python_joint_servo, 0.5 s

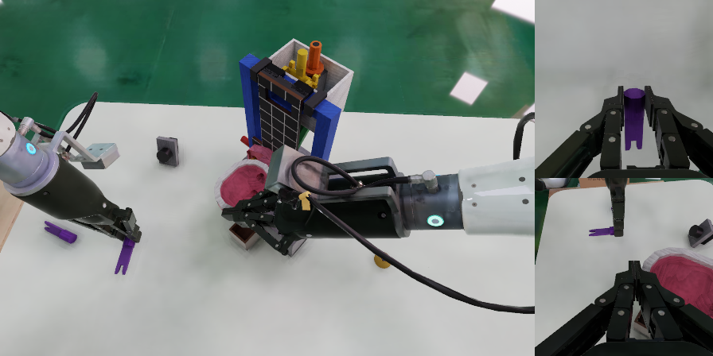R joints 93 -50 -72 75 -55 -48 16, 425 67 204, 16 86 -49, 98 -18 -1, 0. L joints -118 61 112 -33 61 73 -84, 439 279 62, -2 -15 -99, -8 -98 15, 21. Camera 238 -3 651, 49 4 -87, 2 -100 -3
right.servo_j([1.621, -0.869, -1.257, 1.313, -0.959, -0.834, 0.273])
right.gripper.move(0.000)
left.servo_j([-2.067, 1.061, 1.963, -0.574, 1.069, 1.268, -1.466])
left.gripper.move(0.021)

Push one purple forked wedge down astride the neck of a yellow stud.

left.servo_j([-2.253, 0.682, 1.878, -1.147, 1.074, 1.086, -1.450])
left.gripper.move(0.007)
